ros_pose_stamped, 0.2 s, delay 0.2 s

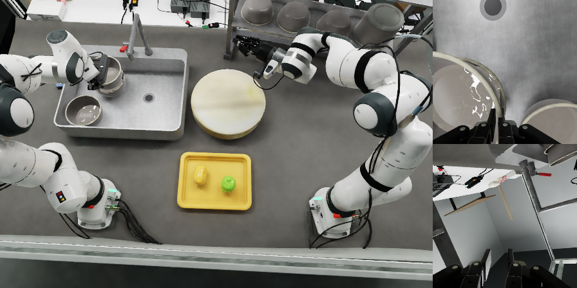R 633 -66 323, 51 86 -2, -80 48 36, 26. L 487 562 150, 8 -1 -100, -100 2 -8, 8. Camera -190 7 1220, 35 0 -94, 4 -100 1
right_pose: {position: {x: 0.6328, y: -0.0661, z: 0.3234}, orientation: {x: -0.233, y: 0.675, z: 0.452, w: 0.534}}
right_gripper: {position: 0.0259}
left_pose: {position: {x: 0.4874, y: 0.5619, z: 0.1496}, orientation: {x: -0.699, y: 0.714, z: -0.033, w: 0.026}}
left_gripper: {position: 0.0083}

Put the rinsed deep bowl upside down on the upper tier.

right_pose: {position: {x: 0.5864, y: -0.0411, z: 0.3344}, orientation: {x: -0.193, y: 0.693, z: 0.553, w: 0.419}}
right_gripper: {position: 0.0261}
left_pose: {position: {x: 0.4648, y: 0.5206, z: 0.1832}, orientation: {x: -0.657, y: 0.753, z: -0.033, w: 0.027}}
left_gripper: {position: 0.0000}
